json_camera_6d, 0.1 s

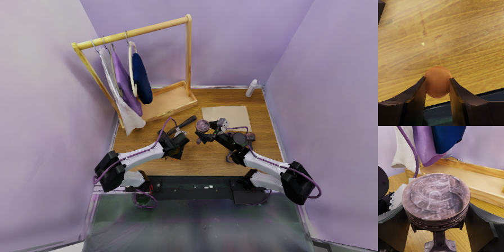R 65 8 825, -81 -57 13, 57 -71 41, 71. L -74 172 945, 13 13 98, 95 25 -16, 31. Camera 976, 0 -49 -87
{"right": {"position": [0.065, 0.008, 0.825], "rotation": [0.143, -0.404, -0.903, 0.569, -0.713, 0.409], "gripper": 0.071}, "left": {"position": [-0.074, 0.172, 0.945], "rotation": [0.270, -0.958, 0.092, 0.954, 0.253, -0.162], "gripper": 0.031}}

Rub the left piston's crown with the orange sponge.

{"right": {"position": [0.060, 0.007, 0.823], "rotation": [0.146, -0.399, -0.905, 0.570, -0.714, 0.407], "gripper": 0.030}, "left": {"position": [-0.076, 0.153, 0.905], "rotation": [0.325, -0.942, 0.084, 0.932, 0.304, -0.198], "gripper": 0.000}}
